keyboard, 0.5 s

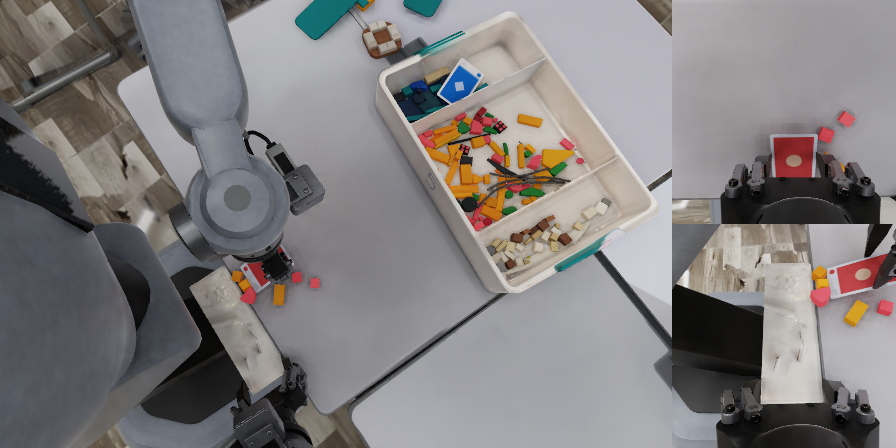R -113 720 -58, -28 86 42, 83 0 55, 68. L -102 686 112, -3 100 -2, 57 0 -82, 51. Camera 722, 0 97 24, 100 0 0

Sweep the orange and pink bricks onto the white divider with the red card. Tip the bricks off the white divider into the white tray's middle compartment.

R> x10 L> a12 s9 x10
